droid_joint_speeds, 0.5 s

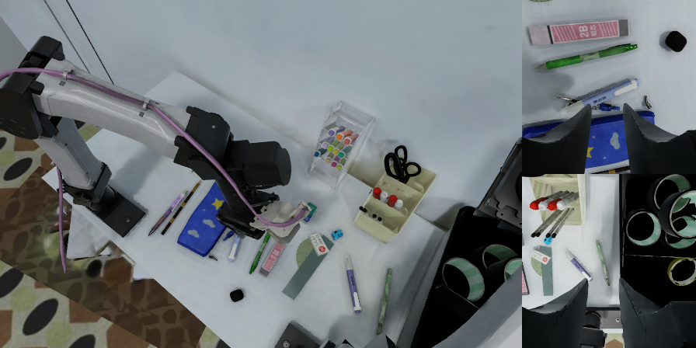R joints -10 86 112 -86 -4 -10, 283 -353 317, 49 -1 -87, 1 -100 2, 30. L joints -65 99 75 -44 18 21, 124 -40 104, -11 -45 -88, -99 0 13, 30. Camera -36 -187 717, 40 28 -87, 58 -82 0

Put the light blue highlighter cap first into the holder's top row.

[0.00, 0.00, 0.00, 0.00, 0.00, 0.00, 0.65, -0.41, 0.09, -0.06, -0.17, -0.36, 0.90, 0.65]
